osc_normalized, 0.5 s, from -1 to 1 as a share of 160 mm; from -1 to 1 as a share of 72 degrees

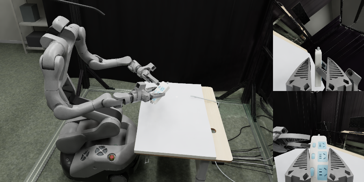R 475 -14 181, 78 60 -18, 61 -79 0, 82. L 474 47 202, 60 -80 1, -49 -36 79, 69. Base. Camera 401 -1326 1075, -5 82 -56, 100 7 0

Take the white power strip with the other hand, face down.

[0.000, 0.000, 0.000, 0.000, 0.000, 0.000, 0.31, 0.076, -0.095, 0.007, 0.000, 0.000, 0.000, -0.15, 0.000, 0.000, 0.000]
